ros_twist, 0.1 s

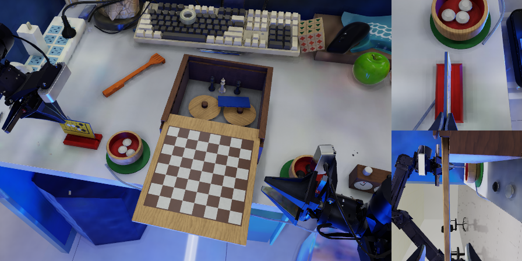R 337 -120 91, 29 96 -5, 3 -6 -100, 32. L 441 297 77, -4 -60 -80, -100 6 0, 2. Camera 75 -28 605, 57 8 -82, 13 -99 0

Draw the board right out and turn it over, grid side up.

right_twist: {linear: {x: -0.002, y: 0.011, z: 0.001}, angular: {x: 0.00, y: 0.01, z: 0.07}}
right_gripper: {position: 0.032}
left_twist: {linear: {x: 0.000, y: 0.000, z: 0.000}, angular: {x: 0.00, y: 0.00, z: 0.00}}
left_gripper: {position: 0.000}
